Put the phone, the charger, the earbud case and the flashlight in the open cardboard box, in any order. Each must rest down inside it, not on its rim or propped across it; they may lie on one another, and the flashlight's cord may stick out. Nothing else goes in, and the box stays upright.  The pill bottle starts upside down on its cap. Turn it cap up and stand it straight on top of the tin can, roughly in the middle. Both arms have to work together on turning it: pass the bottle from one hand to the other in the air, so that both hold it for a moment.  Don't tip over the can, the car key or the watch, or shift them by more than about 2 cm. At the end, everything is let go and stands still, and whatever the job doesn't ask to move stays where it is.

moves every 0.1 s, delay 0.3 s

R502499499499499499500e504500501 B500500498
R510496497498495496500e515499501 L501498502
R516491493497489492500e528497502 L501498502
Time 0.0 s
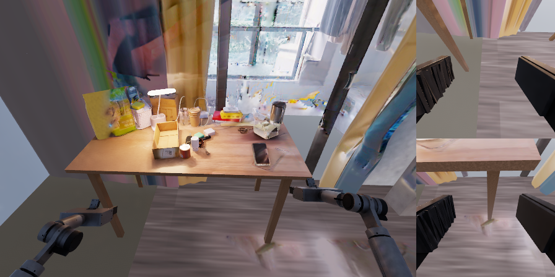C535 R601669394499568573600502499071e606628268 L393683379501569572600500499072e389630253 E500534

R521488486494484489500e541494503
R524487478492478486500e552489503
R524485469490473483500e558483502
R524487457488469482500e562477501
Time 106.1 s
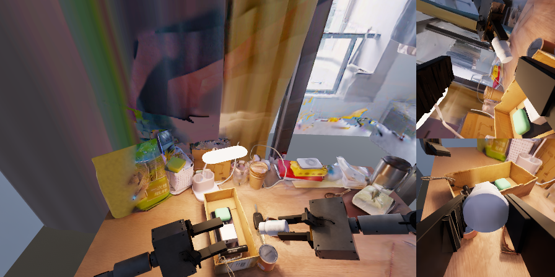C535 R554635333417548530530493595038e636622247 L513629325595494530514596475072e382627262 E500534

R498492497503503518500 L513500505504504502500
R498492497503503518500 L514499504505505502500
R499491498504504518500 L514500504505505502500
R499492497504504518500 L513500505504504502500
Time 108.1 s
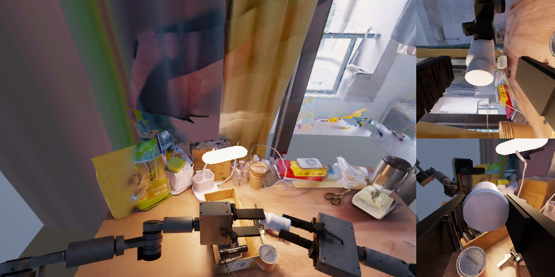C535 R553628331409499541541500591039e618624229 L540629333600500503500600499072e402617297 E500534

L508500500
R500500500500500500490 L508500500
L508500500
L507500500
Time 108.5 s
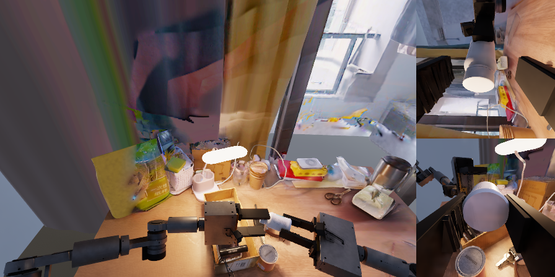C535 R553628331409500541541500591039e618624229 L543629333600500503500600499072e406617297 E500534

R500500500500500500504 L506500500
R500500500500500500490 L505500500
R500501500500500500493 L505500499
R500501500500500500493 L505500500
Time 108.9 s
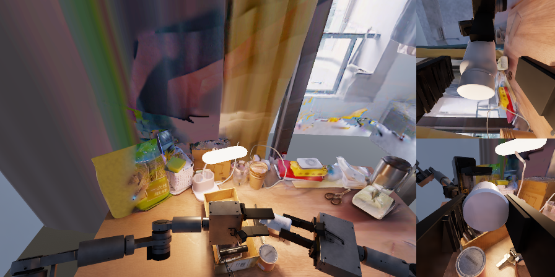C535 R553628331409500541541500591039e618624229 L546629333600500503500600499072e408617297 E500534

R500500500500500500493 L504500500
L504501500
L502501499e501497505
L503500500e501496505
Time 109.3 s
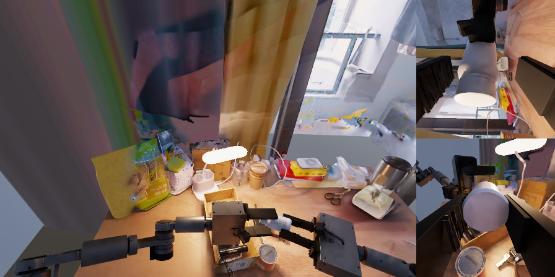C535 R553628331409500541541500591039e619624229 L548629333600500503500600499072e410616297 E500534

L503500500
L504500500
L504501500
L504500500
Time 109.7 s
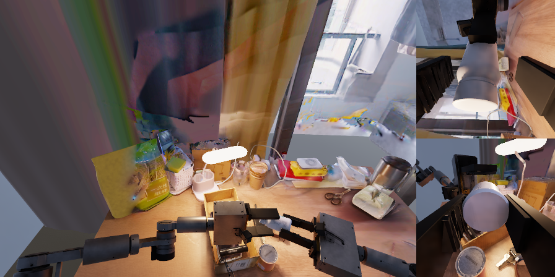C535 R553628331409500541541500591039e619624229 L549629333600500503500600499072e411615298 E500534

L504500500
L504500500
L503500499
hold
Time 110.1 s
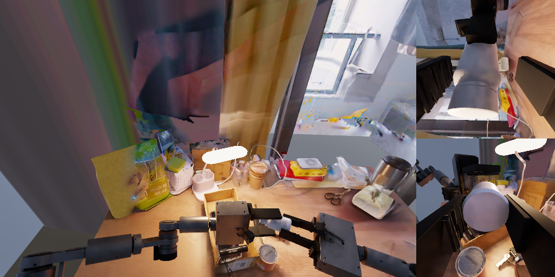C535 R553628331409500541541500591039e619624229 L551629333600500503500600499072e413615298 E500534

hold
hold
hold
L500498500500501500460
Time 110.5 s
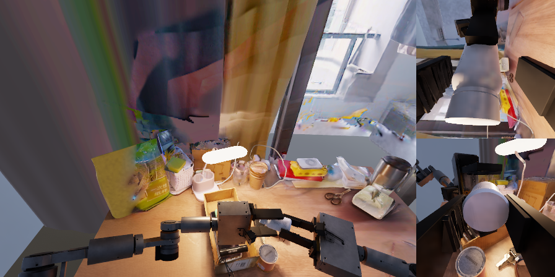C535 R553628331409500541541500591039e619624229 L552629333600500503500600499072e413615298 E500534

L500496500500501500460
L500497501500500500484
L500500500500500500494
L500501500500500500495
L500500500500500500495
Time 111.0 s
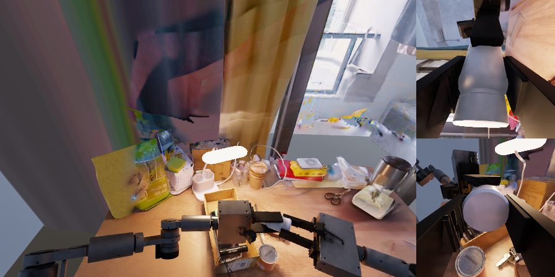C535 R553628331409500541541500591039e619624229 L552628333600500502500600500038e413614299 E500534

L500500500500500500505
hold
R500501500499500500527
R500500500499500500527
R500500500500500500509
hold
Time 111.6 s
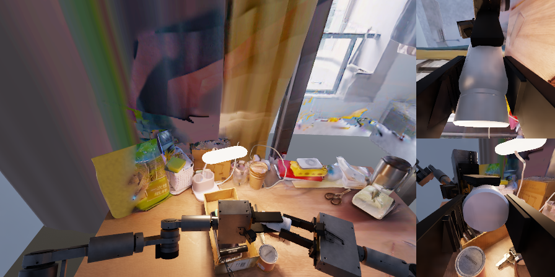C535 R553628331409500541541500591056e619624229 L552628333600500502500600500037e413614299 E500534

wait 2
R505500498 L499503499505503504500
R510500496 L499506497511506509500
R511501495 L499506498514508510500
R512501495 L499506498514508510500
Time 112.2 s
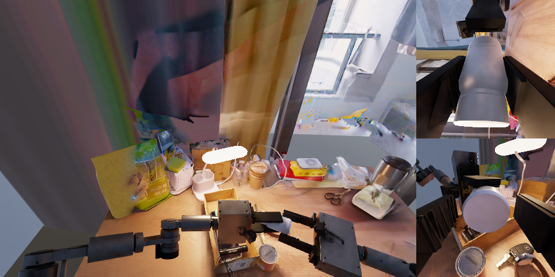C535 R553628331409500541541500591066e619624229 L552628333600502500498600502037e413612302 E500534

R512501495 L499507498513508511500
R512501495 L499506497513508510500
R511501494 L499506498514508510500
R512501494 L499506498514508510500
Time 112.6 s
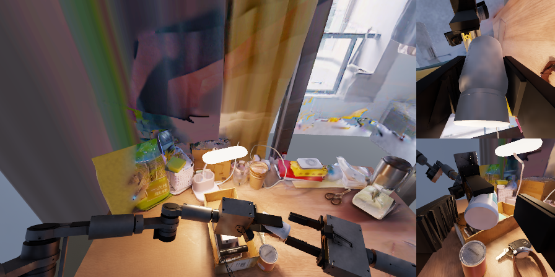C535 R558628329409500540540500591066e621623227 L551631331598519490484596522037e412603311 E500534

R512501495 L498506498514508510500
R512501495 L498506498513508510500
R511500495 L499506498513508510500
R512501495 L499506498514507510500
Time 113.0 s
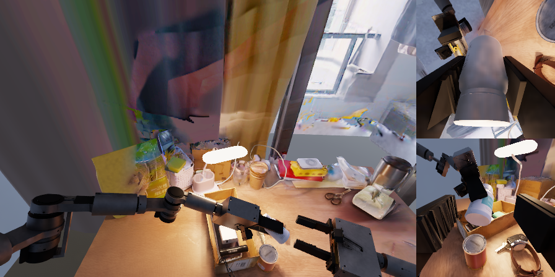C535 R563628326409500541541500591066e623621226 L551634330592536485474586544037e414591320 E500534

R511501495 L499506498513507510500
R510501496 L499505499512507509500
R507501497 L500503500509505506500
R507501497 L500503499507505506500
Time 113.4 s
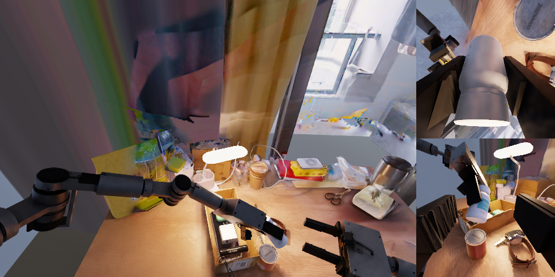C535 R567628324409500541541500591066e625620224 L550637329584552484468572562037e419579326 E500534

R508500497 L499504498508505507500
R508500497 L500503498509505506500
R504501498 L500502500505503503500
L499503499507504505500
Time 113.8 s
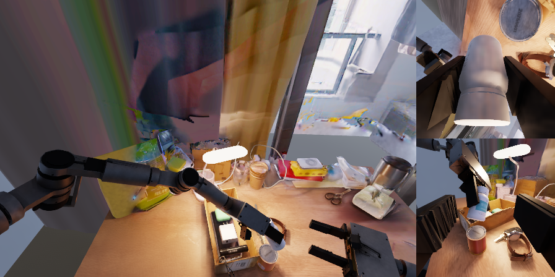C535 R570628323409500541541500591066e627619223 L550638328577562485466560573037e424570328 E500534

L498506498511507509500
L500503498508505506500
L501502499507504505500
L498505499508505507500
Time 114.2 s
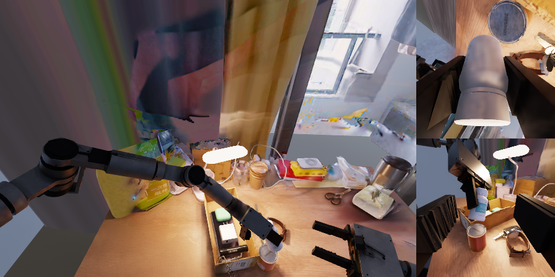C535 R571628322409500541541500591066e627619223 L549640327569571487467547582037e429563328 E500534

L499504499508505506500
L500502498508505505500
L499504498508505506500
L500503499508505507500
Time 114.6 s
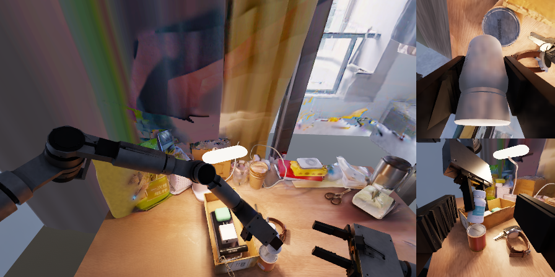C535 R571628322409500541541500591066e627619223 L549641327563577491469535588037e436555326 E500534

L500502499506503505500
L500502499506503504500
L499504499507504505500
L500504499508505506500
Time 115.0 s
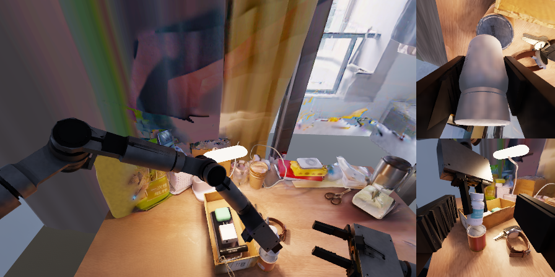C535 R571628322409500541541500591066e627619223 L549643326555583496472523593037e442550323 E500534

L500502499506504504500
L500502499506503504500
L499504499507504506500
L500504498508505506500
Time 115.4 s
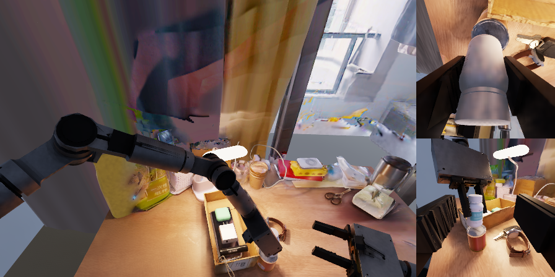C535 R571628322409500541541500591066e627619223 L548644325549587501477512597037e448546319 E500534

L500502499506503504500
L500501499502501502500
hold
hold
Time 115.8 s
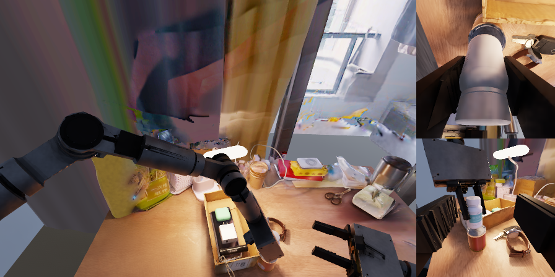C535 R571628322409500541541500591066e627619223 L548646325543590507482501598037e453543316 E500534

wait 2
L500502500
L501503501
L501504501
L501503500
L500503500
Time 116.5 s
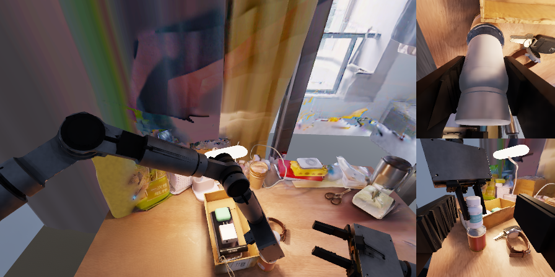C535 R571628322409500541541500591066e627619223 L548646325542590508482500598037e454543315 E500534

L500504500
L501505500
L501503500
L500503500
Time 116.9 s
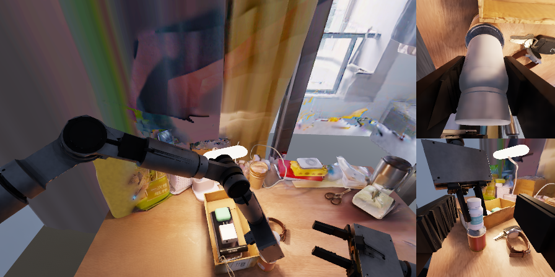C535 R571628322409500541541500591066e627619223 L548647326542590508482500598037e454544315 E500534

L500504500
L500505500
L500503500
hold
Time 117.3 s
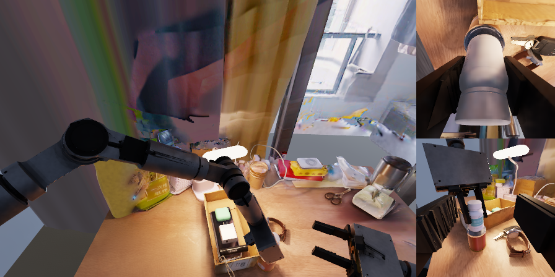C535 R571628322409500541541500591066e627619223 L548649326542591508482500598037e454545314 E500534

hold
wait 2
L500501500500501500529
L500500500500501500529
L500500500500500500509
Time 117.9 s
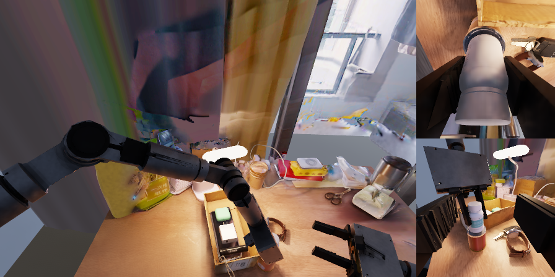C535 R571628322409500541541500591066e627619223 L548649326542591508482500598037e454546314 E500534

hold
hold
hold
L498496499
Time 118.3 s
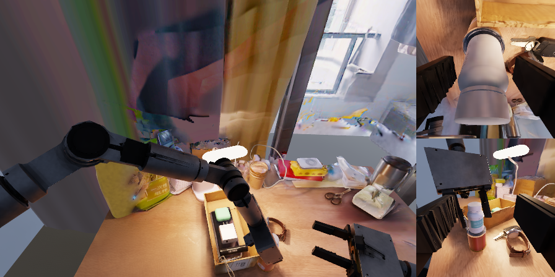C535 R571628322409500541541500591066e627619223 L548649326542591508483500598066e454545315 E500534

L496491499
L495488499
L495488500
L495488500
L495488500
L495489499
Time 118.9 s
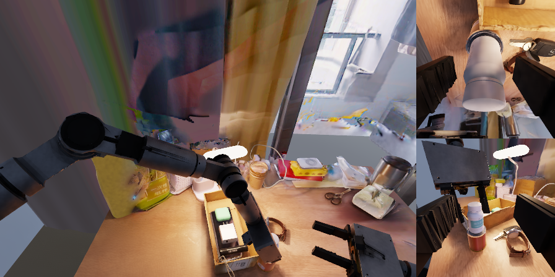C535 R571628322409500541541500591066e627619223 L546646325542591507483500598066e452542315 E500534

L495489499
L495488500
L495488500
L495488499
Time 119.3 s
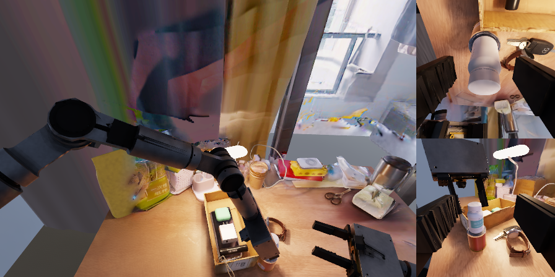C535 R571628322409500541541500591066e627619223 L544641325542591507483500598066e450537316 E500534

L495488499
L495488500
L495489499
L497494499
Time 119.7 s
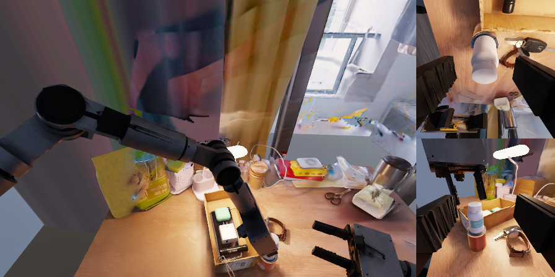C535 R571628322409500541541500591066e627619223 L542636325542590507482500598066e448532317 E500534

L500498500
hold
hold
hold
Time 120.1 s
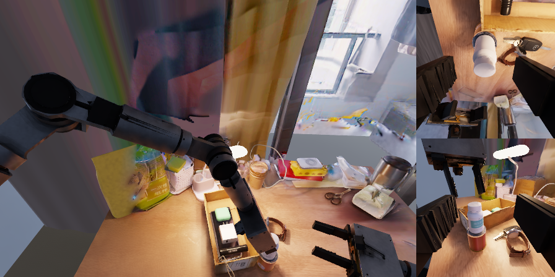C535 R571628322409500541541500591066e627619223 L541633325542590508483500598066e446529317 E500534

hold
hold
hold
hold
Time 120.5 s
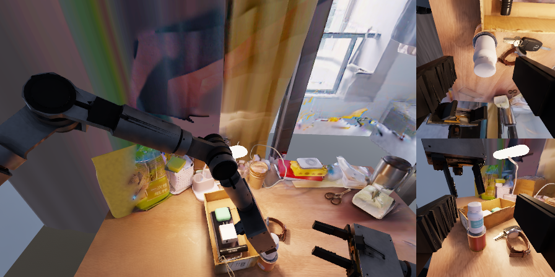C535 R571628322409500541541500591066e627619223 L541633325542591508483500598066e446529317 E500534

hold
hold
hold
hold
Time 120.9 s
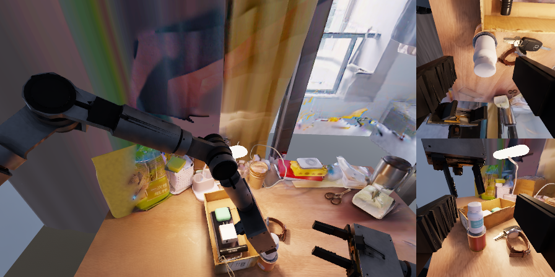C535 R571628322409500541541500591066e627619223 L541633325542591507483500598066e446529317 E500534

hold
hold
hold
hold
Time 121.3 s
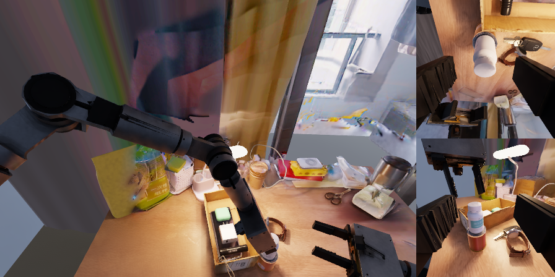C535 R571628322409500541541500591066e627619223 L541633325542591507483500598066e446529317 E500534

done
